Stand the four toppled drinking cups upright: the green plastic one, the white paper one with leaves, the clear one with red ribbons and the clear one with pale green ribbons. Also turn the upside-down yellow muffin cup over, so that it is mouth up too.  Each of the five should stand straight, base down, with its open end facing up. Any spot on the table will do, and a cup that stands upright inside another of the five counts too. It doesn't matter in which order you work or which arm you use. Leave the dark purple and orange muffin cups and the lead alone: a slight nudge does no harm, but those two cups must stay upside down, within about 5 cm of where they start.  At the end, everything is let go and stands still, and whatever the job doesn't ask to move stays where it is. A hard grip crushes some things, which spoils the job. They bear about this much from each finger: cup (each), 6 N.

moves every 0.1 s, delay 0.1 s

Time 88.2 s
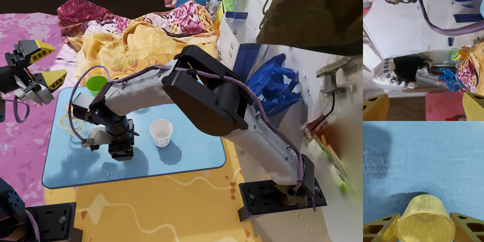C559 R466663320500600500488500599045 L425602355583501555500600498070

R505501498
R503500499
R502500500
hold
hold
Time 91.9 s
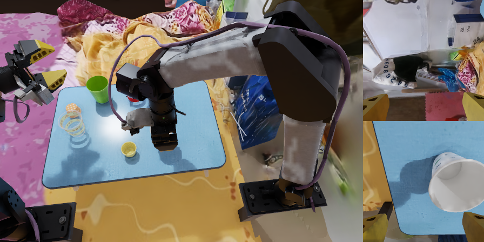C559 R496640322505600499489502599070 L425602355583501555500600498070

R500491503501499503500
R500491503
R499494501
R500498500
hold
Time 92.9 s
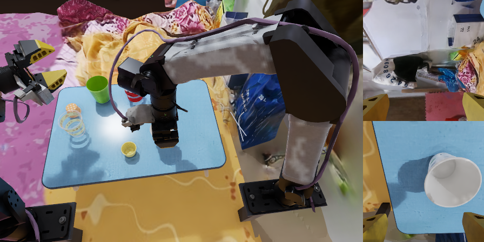C559 R496638323502600500487500599070 L425602355583501555500600498070

hold
hold
hold
hold
hold
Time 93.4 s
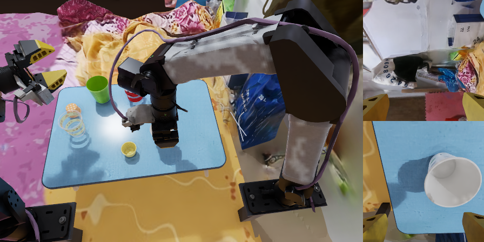C559 R496638323502600500487500599070 L425602355583501555500600498070

hold
hold
hold
hold
hold
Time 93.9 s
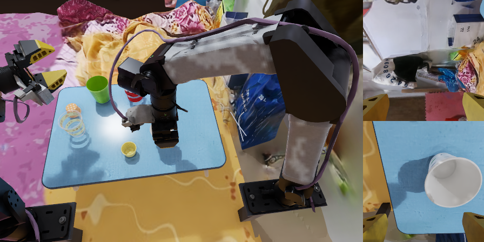C559 R496638323502600500487500599070 L425602355583501555500600498070

done
